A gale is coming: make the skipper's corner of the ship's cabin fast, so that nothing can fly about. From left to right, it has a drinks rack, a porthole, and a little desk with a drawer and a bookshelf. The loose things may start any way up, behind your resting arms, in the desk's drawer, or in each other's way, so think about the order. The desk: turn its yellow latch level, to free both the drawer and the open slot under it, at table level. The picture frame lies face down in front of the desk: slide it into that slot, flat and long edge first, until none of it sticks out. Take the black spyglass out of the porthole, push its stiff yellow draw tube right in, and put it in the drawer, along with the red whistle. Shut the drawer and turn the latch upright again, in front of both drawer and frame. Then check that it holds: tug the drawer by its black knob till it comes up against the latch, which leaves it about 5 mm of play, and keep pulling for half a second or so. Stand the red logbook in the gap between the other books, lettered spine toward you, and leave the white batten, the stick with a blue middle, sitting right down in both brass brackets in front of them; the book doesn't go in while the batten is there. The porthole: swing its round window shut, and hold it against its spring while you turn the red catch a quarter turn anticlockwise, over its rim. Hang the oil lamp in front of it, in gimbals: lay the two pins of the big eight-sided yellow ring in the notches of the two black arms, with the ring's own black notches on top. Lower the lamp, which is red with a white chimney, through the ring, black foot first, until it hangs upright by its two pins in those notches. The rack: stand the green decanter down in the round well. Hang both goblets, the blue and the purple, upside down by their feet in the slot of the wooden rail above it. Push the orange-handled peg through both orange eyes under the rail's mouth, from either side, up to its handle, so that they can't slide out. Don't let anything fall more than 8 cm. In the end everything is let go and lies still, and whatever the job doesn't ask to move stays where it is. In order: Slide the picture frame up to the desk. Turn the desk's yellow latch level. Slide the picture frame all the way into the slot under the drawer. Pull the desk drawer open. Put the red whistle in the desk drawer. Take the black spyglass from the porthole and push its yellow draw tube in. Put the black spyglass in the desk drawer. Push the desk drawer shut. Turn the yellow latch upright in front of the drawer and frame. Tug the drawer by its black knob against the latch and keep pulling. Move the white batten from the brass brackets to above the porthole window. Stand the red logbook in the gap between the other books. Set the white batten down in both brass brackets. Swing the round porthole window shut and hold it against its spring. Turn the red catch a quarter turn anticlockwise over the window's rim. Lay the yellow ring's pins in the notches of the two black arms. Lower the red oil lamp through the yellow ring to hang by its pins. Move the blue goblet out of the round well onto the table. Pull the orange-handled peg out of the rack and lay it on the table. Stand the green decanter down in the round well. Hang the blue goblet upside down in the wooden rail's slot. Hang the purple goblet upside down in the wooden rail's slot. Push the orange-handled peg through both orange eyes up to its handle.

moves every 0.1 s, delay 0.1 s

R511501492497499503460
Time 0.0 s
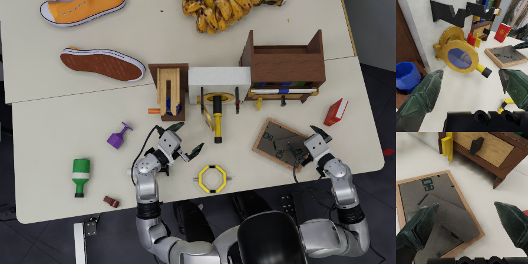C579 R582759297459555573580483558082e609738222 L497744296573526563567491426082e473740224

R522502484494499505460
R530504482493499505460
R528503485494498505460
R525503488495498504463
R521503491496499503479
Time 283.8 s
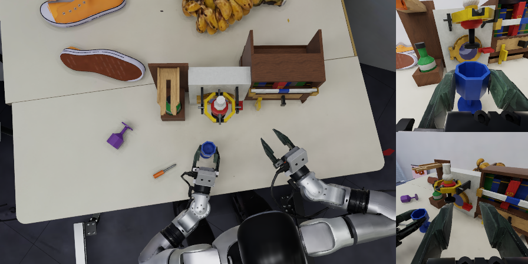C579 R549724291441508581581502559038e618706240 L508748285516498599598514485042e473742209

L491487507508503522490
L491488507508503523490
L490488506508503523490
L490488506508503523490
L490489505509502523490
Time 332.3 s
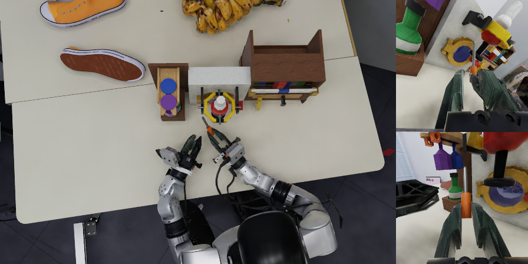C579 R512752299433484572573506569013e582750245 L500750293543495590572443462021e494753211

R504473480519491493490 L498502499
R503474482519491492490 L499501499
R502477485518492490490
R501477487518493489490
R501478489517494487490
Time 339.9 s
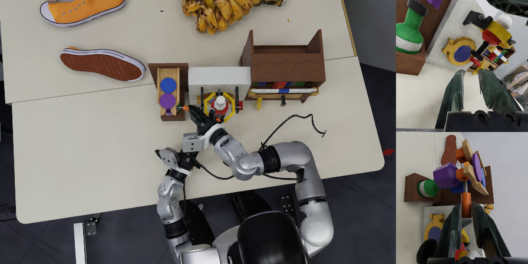C579 R497726309438533571505411545013e564714275 L500750293543495590573443462021e494753210

R485499493500496501490
R486499493500496500490
R489499493500496500490
R491499493500496501490
R492499492500496501490
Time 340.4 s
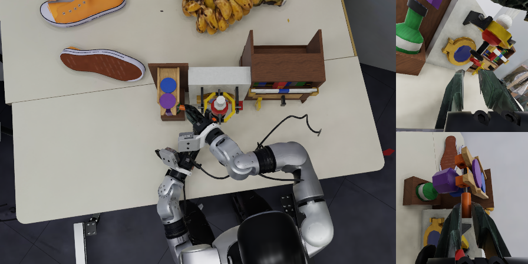C579 R494726310438533572505411545013e562713274 L500750293543495590573443462021e494753210

R492499492500496501490
R492499492500496501490
R492499492500496501490
R493499493500496501490
R493500493500497501490
R504500496500498500490
R513500499500499500490
R513501498
R513503497
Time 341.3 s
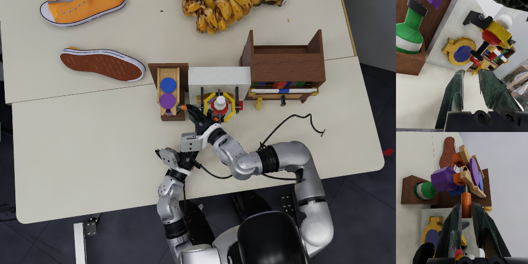C579 R496725309437531571505410543013e564713275 L500750293543495590573443462021e494753210

R514503498
R514503498
R509503499
R508503499
R509503500
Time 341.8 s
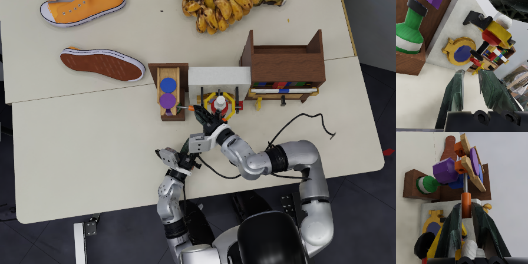C579 R501725309436531571504410544013e570714275 L500750293543495590573443462021e494753210

R510503500
R511503500
R511502501499502499490
R509502501
R507502502
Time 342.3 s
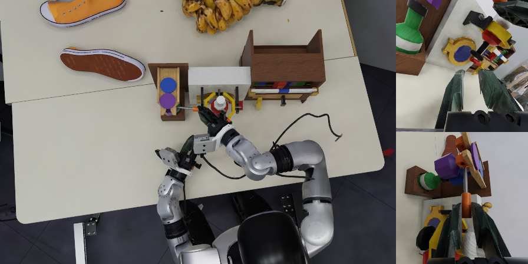C579 R504725308436532570503410544013e572714275 L500750293543495590573443462021e494753210

R505502502
R505502503
R505502503
R505502503
R505501504
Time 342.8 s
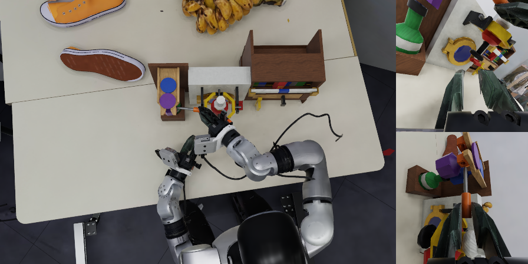C579 R504725308436532570503410544013e573714275 L500750293543495590573443462021e494753210

R503501503
R502501502
R502501502
hold
hold
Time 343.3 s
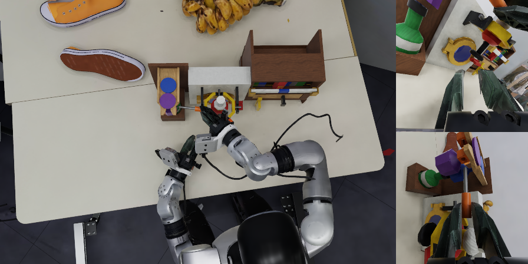C579 R505726309438533571504411545013e573714275 L500750293543495590573443462021e494753210

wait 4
R500499496500499501490
R500499494
R500499491499499501490
R499499493
R499500495
R499500498
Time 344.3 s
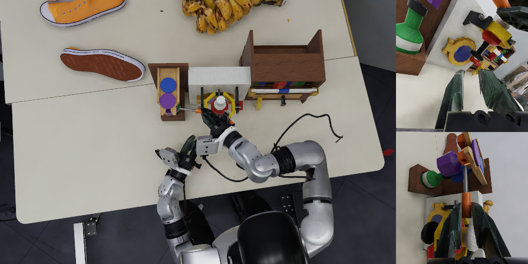C579 R506725307437533571504411545013e573714275 L500750293543495590573443462021e494753210

R499500498
hold
hold
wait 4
R498500501501497501490
R497500503502494501490
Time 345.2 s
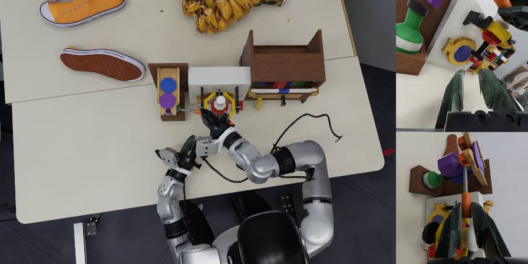C579 R505725307437533570504411545013e573714275 L500750293543495590573443462021e494753210

R495500502502495501490
R494500502
R494501501
R495500502
R493498501
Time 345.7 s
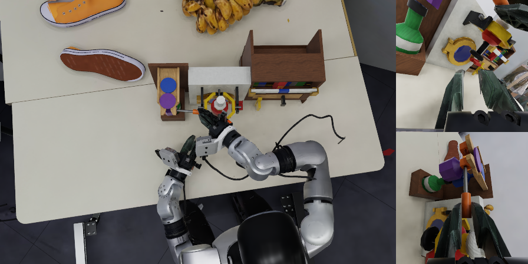C579 R503726307433531567504411545013e574715275 L500750293543495590573443462021e494753210

R493499502
R496499503
R495499503
R494499502
R494499502
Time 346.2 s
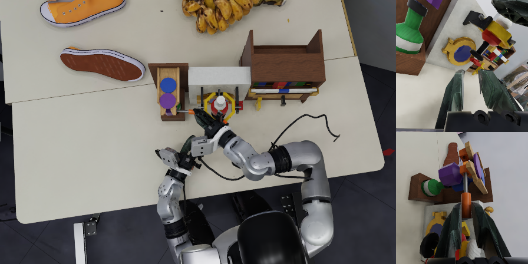C579 R500726307433531567504411545013e571715275 L500750293543495590573443462021e494753210

R495499502
R494499502
R494499502
R493499502
R493499502
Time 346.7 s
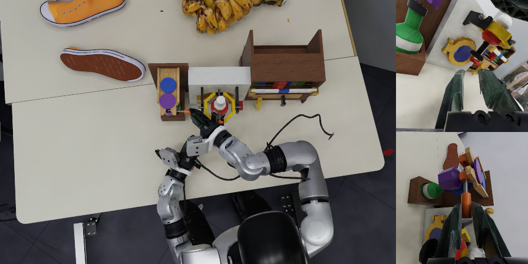C579 R498726307433531567504411545013e568714275 L500750293543495590573443462021e494753210

R494499502
R493499501
R492499501
R500500500500500500490
R500500500
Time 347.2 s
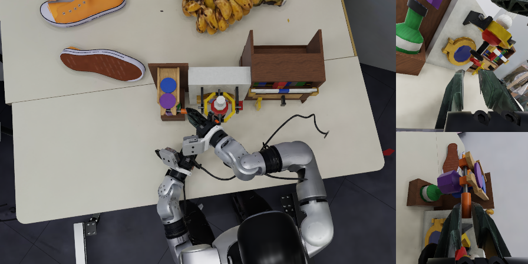C579 R495726307434531568504411545013e566714275 L500750293543495590573443462021e494753210

hold
R498500499
R498500499
R505500499
R511500499
R509500498
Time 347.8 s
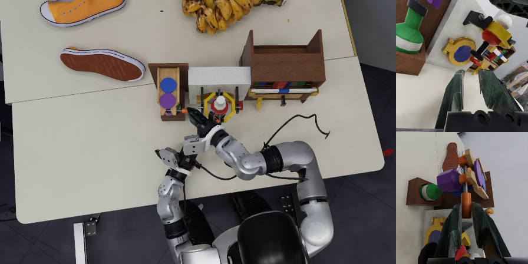C579 R497726308434531568504411545013e567714275 L500750293543495590573443462021e494753210

R509499498
R510500499
R510500499
R506500499
R505499499
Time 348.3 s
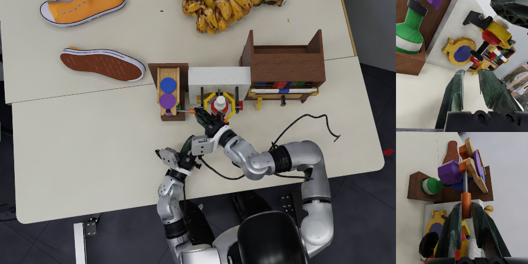C579 R501726307433531568504411545013e572715275 L500750293543495590573443462021e494753210

R507499499
R508500500
R508500500
R506500499
R503499499
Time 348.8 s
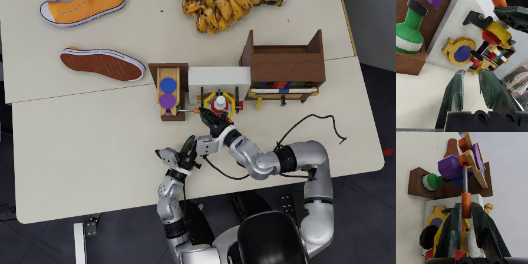C579 R505726308433531568504411545013e575715275 L500750293543495590573443462021e494753210

R500500499
hold
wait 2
R500500500500503499490
R499499501501505498490
R500499502501507497490
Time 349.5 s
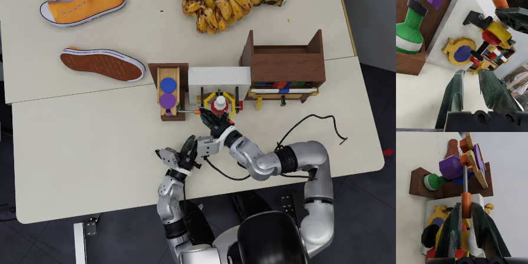C579 R505726307434532568504411545013e575715275 L500750293543495590573443462021e494753210

R501497504502507497490
R502499503502505497490
R503499503501503498490
R502500502
hold
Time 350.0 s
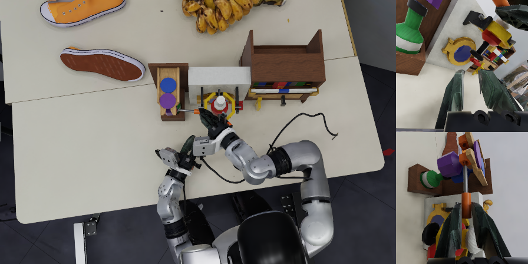C579 R504726307439533572504410544013e571714275 L500750293543495590573443462021e494753210

R501499502
hold
hold
hold
R498499500
R497499500501500501490
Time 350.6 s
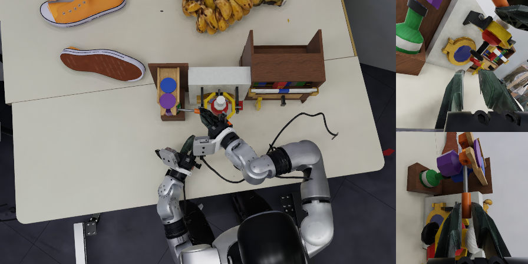C579 R505726307440533573504410544013e570714275 L500750293543495590573443462022e494753210

R495499500
R495500500
R493500500
R490499499
R488498498
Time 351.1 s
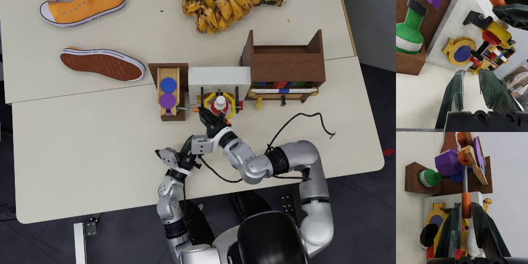C579 R504726308441533574505410543013e569714275 L500750293543495590573443462022e494753210

R487498497
R489499496
R488499496
R487499495
R488499496
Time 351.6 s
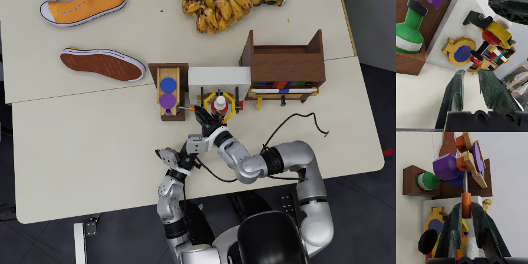C579 R501726309442532575505410543013e566714275 L500750293543495590573443462022e494753210

R488499495
R487499495
R487499495
R487499495500497500490
R486499494500497500490
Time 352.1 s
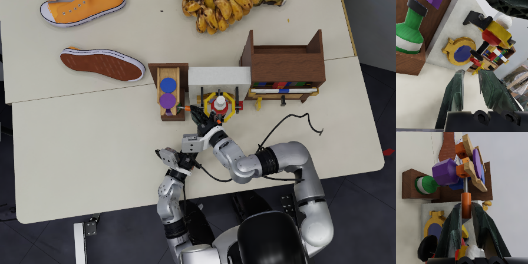C579 R498726309442532575505410543013e563713274 L500750293543495590573443462022e494753210

R487499494500497501490
R486499494500497501490
R485499494500496501490
R486499494500496501490
R488499493500496501490
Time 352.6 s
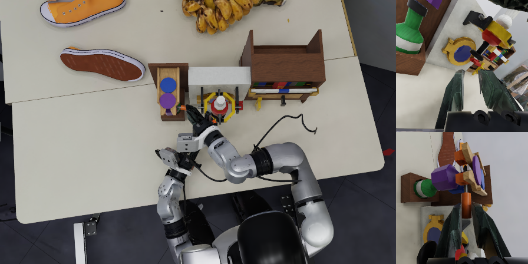C579 R495726310443532576506410542013e560713274 L500750293543495590573443462022e494753210

R491499493500496501490
R492499492500496500490
R492499492500496500490
R492499492500496501490
R492499492500496501490
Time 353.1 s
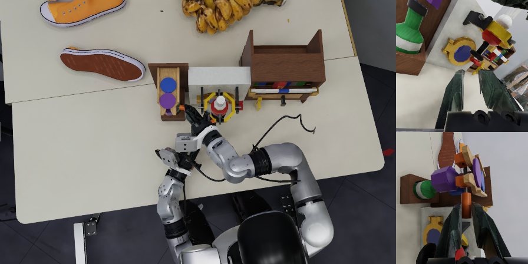C579 R494726310443532576505409542013e560713274 L500750293543495590573443462022e494753210

R492499493500496501490
R493499493499496501490
R504500496500498500490
R512500499500500500490
R512500498
R515503500
R515504499
R515503499
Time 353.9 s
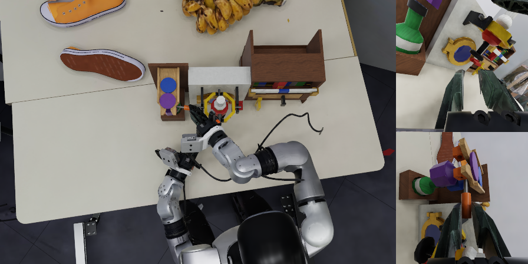C579 R498725309442531575505409541013e563713275 L500750293543495590573443462022e494753210

R510503500
R509503500
R510503501
R511503501
R512503501
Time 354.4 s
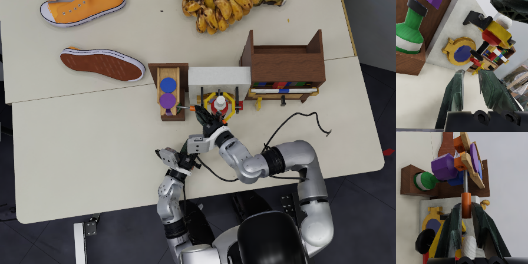C579 R502725309441531575505409541013e567713275 L500750293543495590573443462022e494753210

R512503501
R510503502
R507502503
R506502503
R506503504499503500490
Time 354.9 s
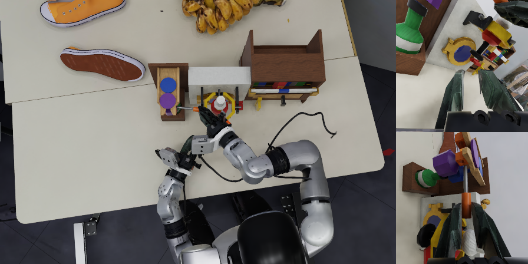C579 R504725308440531574504409542013e570713275 L500750293543495590573443462022e494753210

R506502504
R505502504
R504501503
R503502502
R502501502
hold
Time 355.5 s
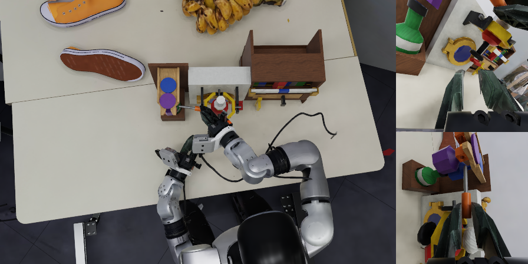C579 R505725309442532575505409542013e570713275 L500750293543495590573443462022e494753210

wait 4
R500500499500497500490
R500500498500494501490
R498501496500491502490
R496502493500489502490
R496501493500489501490
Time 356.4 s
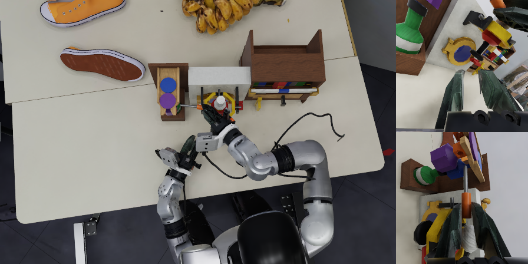C579 R506725310438530572505409542013e574713275 L500750293543495590573443462022e494753210

R496500493500489501490
R494501494500493501490
R494501495500496501490
R495501497
hold
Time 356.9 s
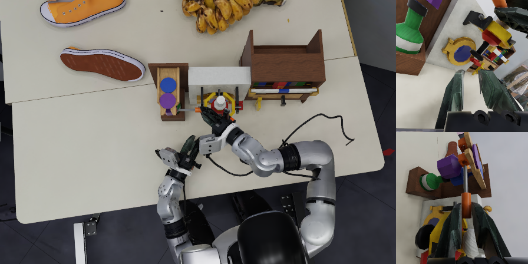C579 R505725308431530566502410543013e578713275 L500750293543495590573443462022e494753210

hold
hold
hold
hold
hold
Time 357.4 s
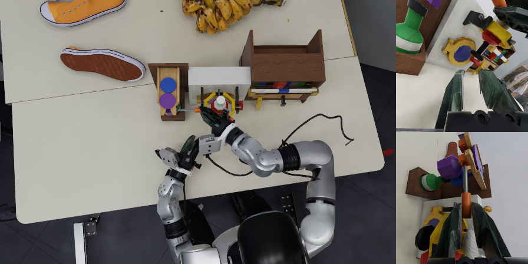C579 R505726308431529566502410543013e577713275 L500750293543495590573443462022e494753210

hold
R500500499
R499500499
R497500499
R496500499
R495499501
R495498501
R493498501
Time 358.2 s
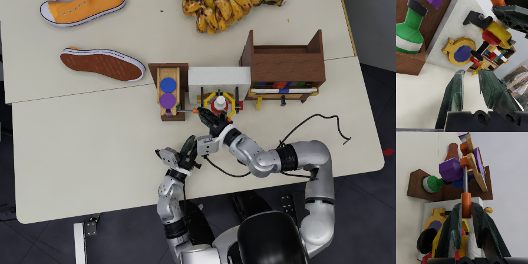C579 R503726308430530565502410543013e576714275 L500750293543495590573443462022e494753210

R492498500
R494499500
R494499500
R493499500
R494499500
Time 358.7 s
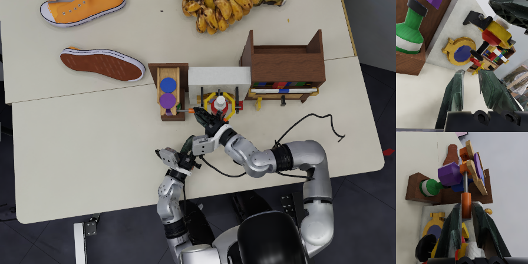C579 R500726308431529566502410543013e573714275 L500750293543495590573443462022e494753210

R494499500
R492499500
R493499500
R494499500
R493499500
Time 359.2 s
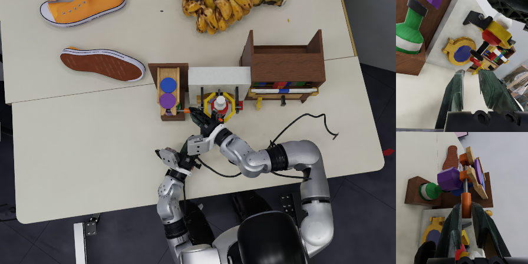C579 R497726308431529566503410543013e570714275 L500750293543495590573443462022e494753210

R493499500
R493499500
R493499500
R494499500
R494499500
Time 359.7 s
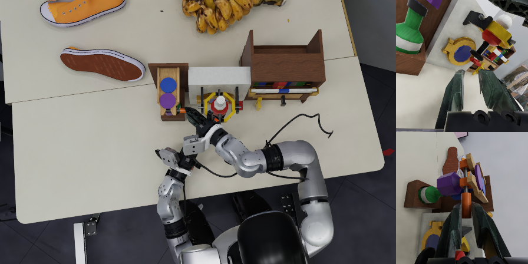C579 R495726308431529566503410543013e567713275 L500750293543495590573443462022e494753210

R494499500
R494499500
R495499500
R497499499
R498499499
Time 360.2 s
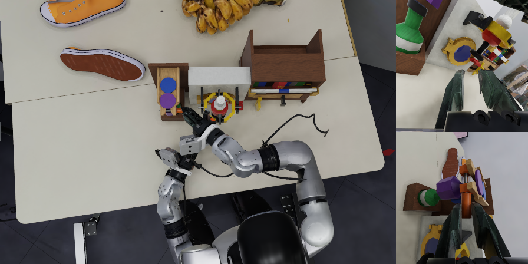C579 R492726308431529566503410543013e565713275 L500750293543495590573443462022e494753210

hold
hold
hold
hold
hold
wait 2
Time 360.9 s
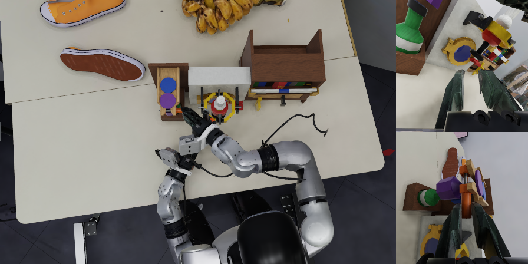C579 R492726308431529566502409542013e565713275 L500750293543495590573443462022e494753210

R499499499500499500514 L491501489
R499499499500499500512 L482501479
R502498493500499500508 L477499472
R506498488 L476496471
R508497483 L484496481
R509497482 L492496492
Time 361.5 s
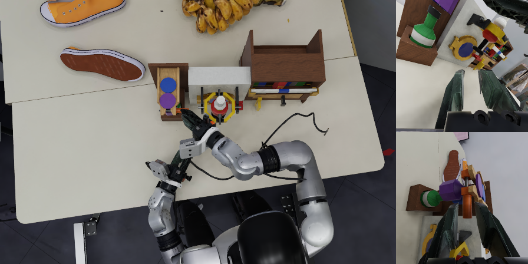C579 R492725305430529565501409542023e565713275 L492751283543496590573442463022e491752203

R509497478 L498497499
R508497477 L499498499
R507497478 L498499499
R506499488 L498498499
R505499490 L499499500
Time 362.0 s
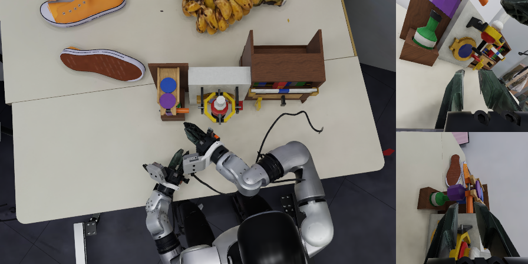C579 R495723295429529565501409542023e563713275 L491751282543495590573443462022e491751201

R505500491
R504500490
R505499492
R504500493
R504500493
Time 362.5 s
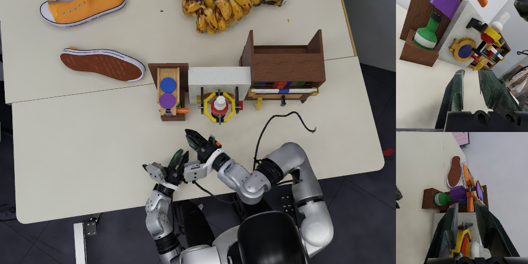C579 R496722291430529565501409542023e561714274 L491750282543495590573443462022e491751201

R504500493
R503501492
R504504496497501499500
R503505500497502499500
R502502501
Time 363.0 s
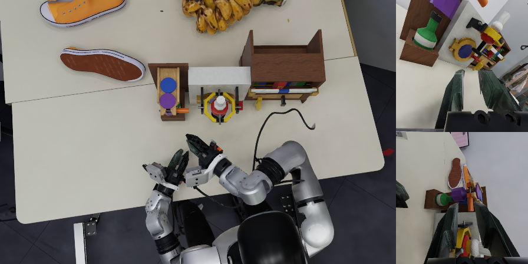C579 R496721288429529564501409542023e560710274 L491750282543495590573443462022e491751201

R502501502
R502501502
R502501502
R502501502
hold
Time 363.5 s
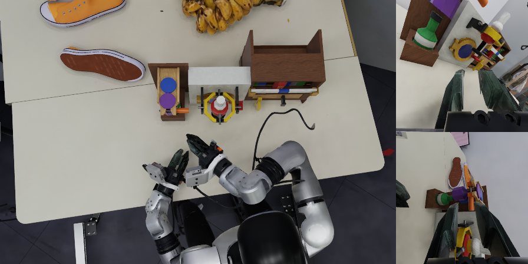C579 R496721288430529565502409542023e560710274 L491751282543495590573443462022e491751201

hold
hold
hold
hold
hold
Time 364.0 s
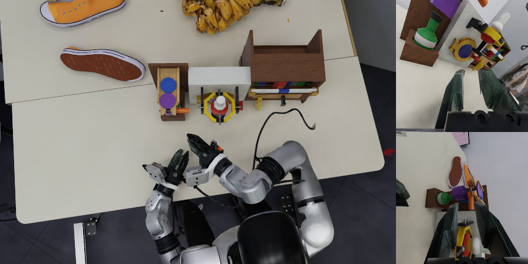C579 R497722288430529565502409542023e560710274 L491751282543495590573443462022e491751201

hold
hold
hold
hold
hold
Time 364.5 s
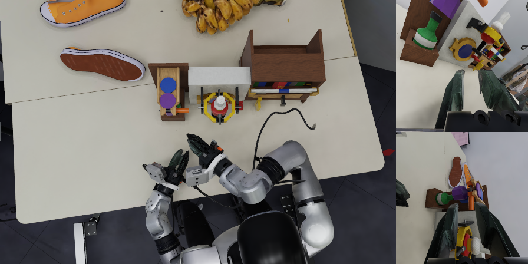C579 R497722288430529565502410543023e560710274 L491751282543495590573443462022e491751201

hold
hold
hold
hold
hold
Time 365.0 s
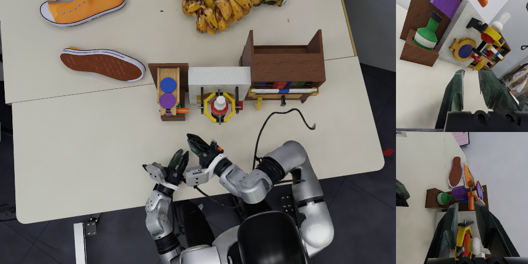C579 R497722288430529565502410543023e560710274 L491751282543495590573443462022e491751201

done
